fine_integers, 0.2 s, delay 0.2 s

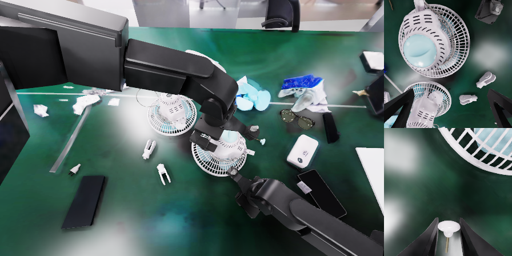R 308 -132 24, 14 16 -98, 70 -71 -1, 28. L 451 -22 201, 3 0 -100, -88 48 -2, 99. Base. Camera 215 28 633, 51 2 -86, 1 -100 -1
30810,-13219,2401,-28072,-11547,-2886,2828,45055,-2240,20079,-15957,26817,-243,9887,0,0,0

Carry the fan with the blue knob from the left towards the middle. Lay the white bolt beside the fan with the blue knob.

30863,-13263,1676,-28120,-11600,-2866,4837,43448,3084,19733,-13724,28011,-266,9281,0,0,0
